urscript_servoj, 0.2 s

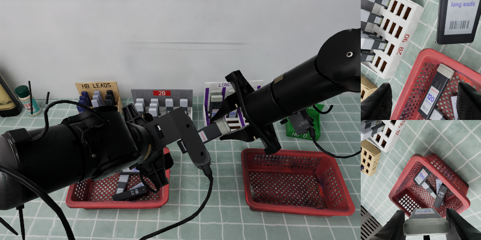R joints 24 88 -69 34 49 59, 316 -48 217, 25 58 -77, -70 -44 -56, 31. L joints -45 85 -56 30 37 1, 304 79 179, 59 -12 -80, -76 -41 -50, 49. Camera 18 26 553, 68 1 -73, 0 -100 -2
servoj([0.4193, 1.5370, -1.2086, 0.5911, 0.8465, 1.0315]) # right
rq_move(177) # right
servoj([-0.7938, 1.4900, -0.9811, 0.5321, 0.6412, 0.0221]) # left
rq_move(130) # left

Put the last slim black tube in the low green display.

servoj([0.4364, 1.6987, -1.4368, 0.2967, 0.9290, 0.8458]) # right
rq_move(225) # right
servoj([-0.5698, 1.6551, -1.1533, 0.1886, 0.9877, 0.4349]) # left
rq_move(189) # left
